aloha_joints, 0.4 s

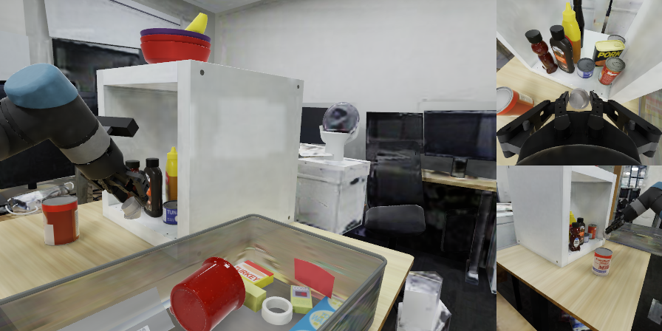R joints -216 -91 140 -166 -57 -46, 510 -39 137, 63 21 -74, 31 -95 0, 44. Camera 140 -600 330, 80 57 -18, 58 -81 4
[-3.768, -1.594, 2.439, -2.902, -1.001, -0.800, 0.51]

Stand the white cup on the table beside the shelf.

[-3.559, -1.335, 2.469, -3.312, -1.134, -0.539, 0.04]
